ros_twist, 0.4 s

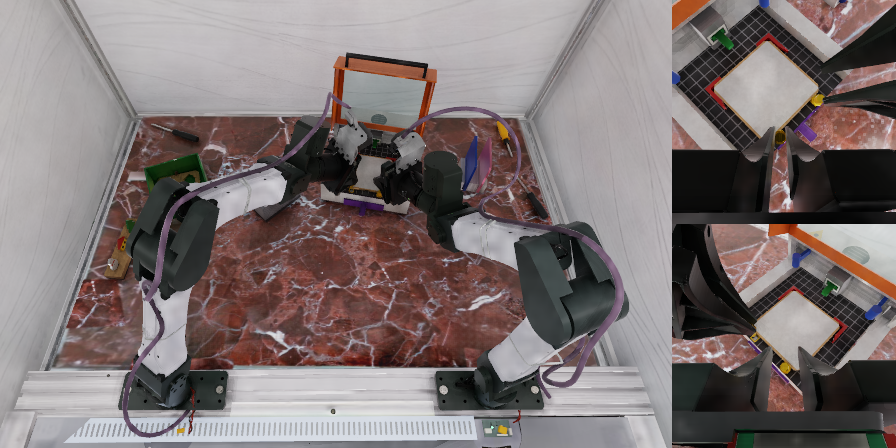R 427 -112 139, 80 52 -30, 55 -83 2, 27. L 443 -46 117, 47 -72 -51, -84 -54 -1, 9. Camera -120 2 857, 51 -1 -86, 0 -100 1

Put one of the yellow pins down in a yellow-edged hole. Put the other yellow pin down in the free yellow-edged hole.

right_twist: {linear: {x: 0.000, y: 0.000, z: 0.000}, angular: {x: 0.00, y: 0.00, z: 0.00}}
right_gripper: {position: 0.028}
left_twist: {linear: {x: 0.001, y: 0.001, z: -0.027}, angular: {x: 0.04, y: 0.04, z: -0.01}}
left_gripper: {position: 0.000}
